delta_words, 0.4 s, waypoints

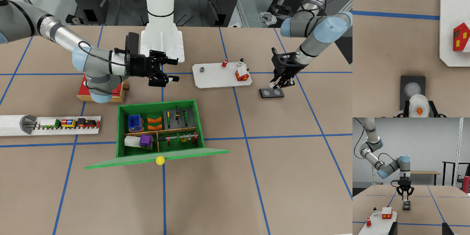R 24 435 385, 98 19 5, 6 -1 -100, 74. L 536 626 487, 0 100 0, -11 0 99, 34. Camera 707, 4 91 42, 100 -5 0

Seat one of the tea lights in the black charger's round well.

R right 30 down 1 away 12 tipaway 1 cw 1 tipright 10 open 1 L right 0 close 34
